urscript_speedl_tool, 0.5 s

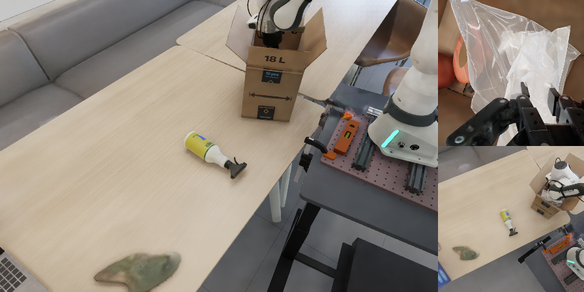R 227 658 997, 21 98 3, 22 -2 -97, 22. Camera 848, 1 75 66, 100 -1 0

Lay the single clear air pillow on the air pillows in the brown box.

speedl(in_tool([-0.008, 0.000, 0.033, 0.00, 0.00, 0.00]), a=5)
rq_move(255)
